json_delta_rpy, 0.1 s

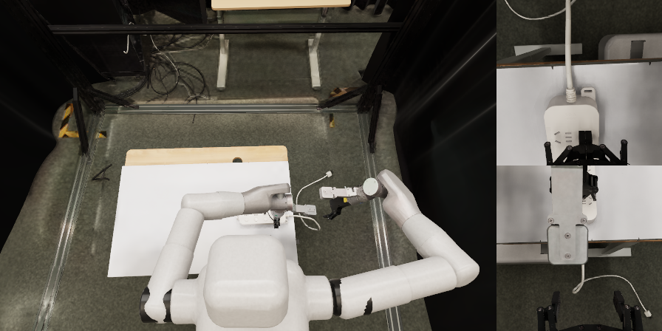R 330 -314 172, 0 50 -87, 100 -1 0, 69. L 316 -119 56, 1 -2 -100, -100 1 -1, 0. Camera 12 14 1368, 39 -2 -92, -3 -100 0

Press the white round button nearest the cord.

{"right": {"grip": 1.00}, "left": {"position": {"x": -1.0, "y": 3.2, "z": 4.7}}}
